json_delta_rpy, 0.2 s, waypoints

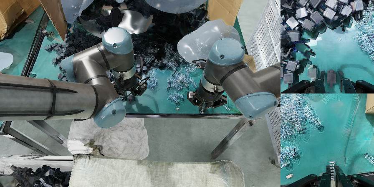R 334 -171 16, 0 0 -100, -14 -99 0, 10. L 376 98 19, 0 0 -100, 0 -100 0, 28. Camera -1 -10 716, 49 9 -87, 5 -100 -7

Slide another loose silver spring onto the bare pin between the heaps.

{"right": {"position": {"x": 1.0, "y": 0.1, "z": 2.3}, "grip": 0.00}, "left": {"position": {"x": -0.9, "y": -0.2, "z": 1.1}}}
